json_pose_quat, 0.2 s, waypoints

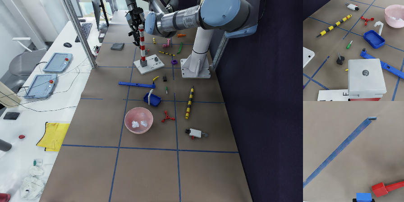R 529 -232 68, -32 33 -89, -72 -70 0, 22. L 499 -36 329, -31 54 -79, 87 50 0, 29. Camera 360 1117 1016, 3 -58 -82, -100 -4 -2
{"right": {"position": [0.529, -0.232, 0.068], "rotation": [0.090, -0.895, 0.379, 0.218], "gripper": 0.022}, "left": {"position": [0.499, -0.036, 0.329], "rotation": [0.283, -0.474, -0.817, -0.165], "gripper": 0.029}}

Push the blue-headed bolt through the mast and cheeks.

{"right": {"position": [0.549, -0.166, 0.066], "rotation": [0.106, -0.874, 0.422, 0.217], "gripper": 0.000}, "left": {"position": [0.499, -0.036, 0.330], "rotation": [0.280, -0.480, -0.815, -0.163], "gripper": 0.000}}
